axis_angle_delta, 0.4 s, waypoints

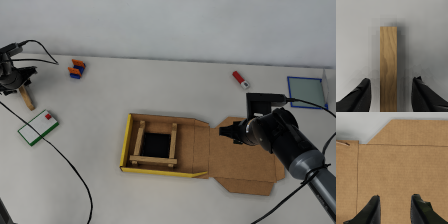R 309 -205 145, 34 2 -94, 2 -100 -1, 25. L 479 481 37, 29 21 -94, 61 -80 1, 35. Camera 14 -31 821, 45 3 -89, 6 -100 0

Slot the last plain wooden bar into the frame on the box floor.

right position: 0.0 -0.1 0.0; rotation: -0.94 -0.35 -0.03 0.3; gripper: 2.6
left position: -0.5 -0.1 -1.0; rotation: -0.08 0.91 -0.41 1.6; gripper: 0.3
